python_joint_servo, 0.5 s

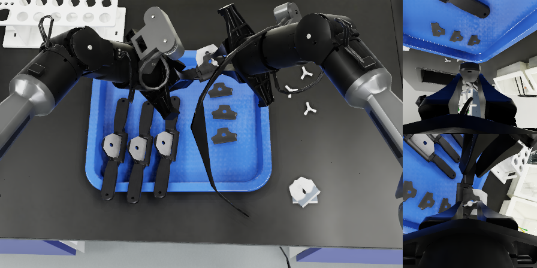R joints 25 107 -88 32 50 65, 385 -32 158, 27 56 -78, 73 41 55, 22. L joints -23 104 -76 -43 44 64, 369 36 138, 27 -66 -70, 90 43 -6, 23. Camera -3 0 846, 35 0 -94, 1 -100 0
right.servo_j([0.442, 1.874, -1.529, 0.551, 0.876, 1.132])
right.gripper.move(0.022)
left.servo_j([-0.397, 1.820, -1.329, -0.745, 0.772, 1.121])
left.gripper.move(0.023)

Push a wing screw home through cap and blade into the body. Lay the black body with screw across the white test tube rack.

right.servo_j([0.442, 1.872, -1.529, 0.551, 0.876, 1.134])
right.gripper.move(0.015)
left.servo_j([-0.395, 1.828, -1.332, -0.735, 0.779, 1.117])
left.gripper.move(0.000)
